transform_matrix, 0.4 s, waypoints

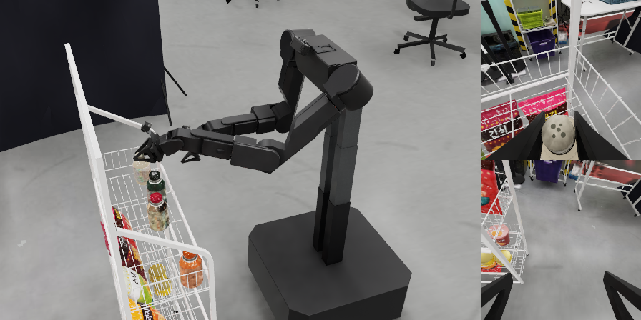R 601 -278 -70, 83 -10 -55, 0 -98 18, 99. L 813 -29 122, 85 -32 -43, -36 -93 -1, 31. Base. Camera 1028 1627 1218, -28 -78 -56, -94 34 0
right matrix: 0.561 -0.001 0.828 0.601 0.145 -0.985 -0.099 -0.278 0.815 0.175 -0.552 -0.070; gripper: 0.099
left matrix: 0.393 -0.362 0.845 0.813 -0.166 -0.932 -0.322 -0.029 0.904 -0.014 -0.427 0.122; gripper: 0.031
base: 0.000 0.000 0.000

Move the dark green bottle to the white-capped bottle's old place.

left matrix: 0.393 -0.364 0.845 0.812 -0.164 -0.931 -0.325 -0.033 0.905 -0.011 -0.425 0.122; gripper: 0.009
